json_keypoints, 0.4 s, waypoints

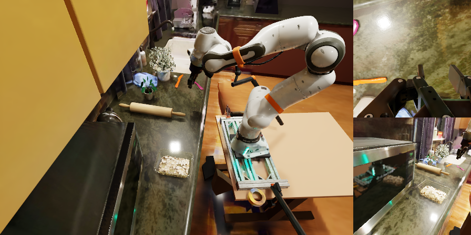R 306 -259 167, 14 -15 -98, 45 89 -7, 40. Camera 420 647 841, -2 -69 -73, -100 3 0
{"arm": {"points": [289.7, -241.5, 285.0, 292.7, -286.2, 169.6, 319.7, -232.7, 165.3]}}

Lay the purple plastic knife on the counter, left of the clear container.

{"arm": {"points": [231.4, -433.9, 250.8, 207.5, -452.9, 130.9, 257.3, -419.7, 130.7]}}
